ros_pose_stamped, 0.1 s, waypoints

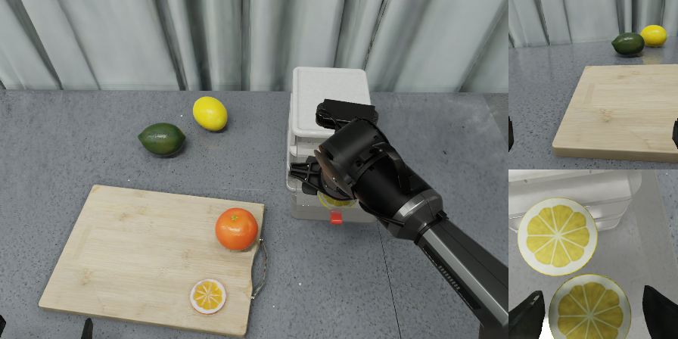R 391 -117 125, 44 -13 -89, -19 -98 5, 63. L 181 289 77, 99 5 -13, 4 -100 -8, 106. Camera 2 4 653, 62 2 -78, 3 -100 0
right_pose: {position: {x: 0.3910, y: -0.1166, z: 0.1255}, orientation: {x: 0.968, y: -0.087, z: 0.232, w: 0.046}}
right_gripper: {position: 0.0633}
left_pose: {position: {x: 0.1814, y: 0.2895, z: 0.0773}, orientation: {x: -0.752, y: 0.012, z: -0.658, w: 0.041}}
left_gripper: {position: 0.1064}

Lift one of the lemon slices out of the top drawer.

right_pose: {position: {x: 0.3900, y: -0.1146, z: 0.1233}, orientation: {x: 0.969, y: -0.087, z: 0.229, w: 0.041}}
right_gripper: {position: 0.0638}
